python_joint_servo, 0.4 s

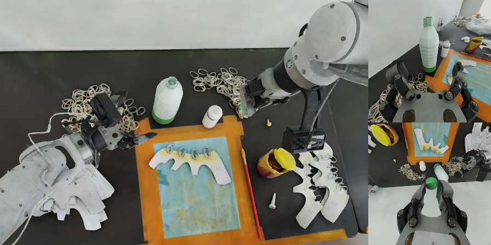R joints 45 -68 -32 -97 -115 -44 -53, 393 -36 320, 0 20 -98, -16 97 20, 28. L joints 57 -36 -24 -80 50 -21 36, 442 170 132, 56 -82 -7, -83 -56 0, 110. Camera 149 193 885, 33 -16 -93, -4 -99 15
right.servo_j([0.790, -1.184, -0.550, -1.686, -2.015, -0.767, -0.926])
right.gripper.move(0.028)
left.servo_j([0.988, -0.633, -0.417, -1.397, 0.866, -0.375, 0.633])
left.gripper.move(0.110)

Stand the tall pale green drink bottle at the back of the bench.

right.servo_j([0.835, -1.229, -0.607, -1.662, -1.988, -0.728, -0.943])
right.gripper.move(0.013)
left.servo_j([0.988, -0.647, -0.418, -1.389, 0.861, -0.360, 0.626])
left.gripper.move(0.112)
